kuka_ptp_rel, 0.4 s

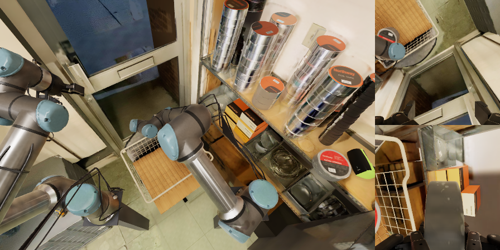R joints 133 -35 82 -104 -140 220, 497 -4 -175, 26 -80 -54, 17 -51 84, 51. L joints 72 -125 112 -103 -82 -15, 378 418 305, 46 1 -89, 1 100 2, 88. Camera -162 -43 889, 54 -2 -84, -3 -100 0

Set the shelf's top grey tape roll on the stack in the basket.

R: PTP_REL {A1 3.16, A2 5.90, A3 -2.55, A4 -2.94, A5 0.60, A6 1.01}
R: GRIP(11.7)
